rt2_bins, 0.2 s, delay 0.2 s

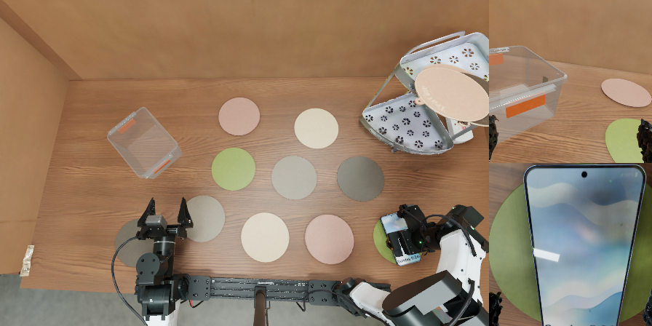R 161 -448 52, -2 1 -100, 26 -97 -1, 92. L 243 263 177, 99 4 -9, 5 -99 12, 92. Camera 152 -10 945, 27 7 -96, 3 -100 -6

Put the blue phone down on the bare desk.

0 128 129 121 128 128 128 0 128 128 128 128 128 128 0
